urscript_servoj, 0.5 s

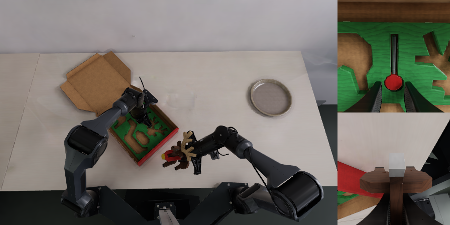R joints 22 85 -38 50 51 85, 149 -66 114, -17 60 -78, -98 -8 15, 10. L joints -29 123 -82 -3 56 22, 349 112 31, 0 1 -100, -76 -65 0, 25. Camera 7 -11 956, 37 -1 -93, -2 -100 0
servoj([0.3806, 1.4782, -0.6682, 0.8771, 0.8908, 1.4792]) # right
rq_move(230) # right
servoj([-0.5135, 2.1490, -1.4249, -0.0448, 0.9713, 0.3878]) # left
rq_move(191) # left

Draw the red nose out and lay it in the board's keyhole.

rq_move(255) # right
servoj([-0.5094, 2.1320, -1.4420, -0.0487, 1.0063, 0.3884]) # left
rq_move(192) # left
